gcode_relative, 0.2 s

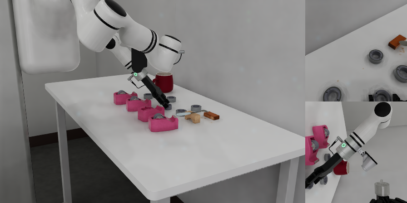R 389 -84 248, 45 88 -17, 8 15 98, 3. L 449 20 26, 55 -35 -76, -54 -84 0, 45. Camera -184 -1149 440, 42 86 -29, 90 -44 0

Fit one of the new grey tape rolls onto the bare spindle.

T1 G91 G1 X0.0 Y0.0 Z0.0 A0.0 B0.0 C0.0 S0.0
T2 G91 G1 X-10.4 Y10.8 Z25.9 A0.0 B-0.1 C-0.5 S46.0
